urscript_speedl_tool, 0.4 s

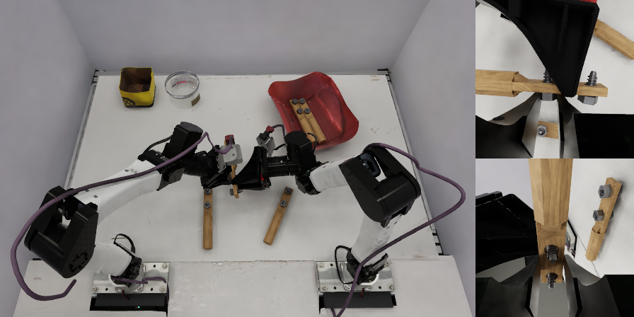R 2 847 396, -97 23 1, 23 97 -1, 26. L -26 843 411, 80 58 14, 17 0 -98, 21. Camera 978, 0 87 49, 100 0 0

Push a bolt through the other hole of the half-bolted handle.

speedl(in_tool([0.001, 0.002, -0.002, -0.01, 0.00, 0.00]), a=5) # right
rq_move(255) # right
speedl(in_tool([-0.027, 0.001, -0.025, -0.01, -0.03, -0.01]), a=5) # left
rq_move(255) # left
